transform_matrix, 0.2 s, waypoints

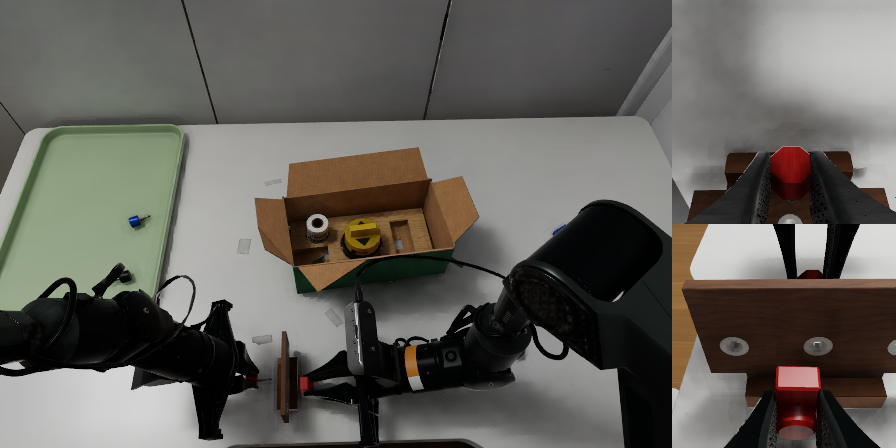R 160 24 32, -4 91 -42, 100 4 -1, 16. L 169 111 41, 1 -41 -91, 100 2 0, 16. Camera -1 -2 698, 53 -1 -85, -2 -100 0
right matrix: -0.006 0.999 -0.040 0.160 0.419 0.038 0.907 0.024 0.908 -0.012 -0.419 0.032; gripper: 0.016
left matrix: -0.017 1.000 0.005 0.169 0.913 0.018 -0.408 0.111 -0.408 -0.002 -0.913 0.041; gripper: 0.016

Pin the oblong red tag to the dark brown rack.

right matrix: -0.016 1.000 -0.018 0.172 0.403 0.023 0.915 0.028 0.915 0.008 -0.403 0.038; gripper: 0.001
left matrix: -0.011 1.000 0.001 0.168 0.912 0.010 -0.411 0.111 -0.411 -0.003 -0.912 0.041; gripper: 0.000
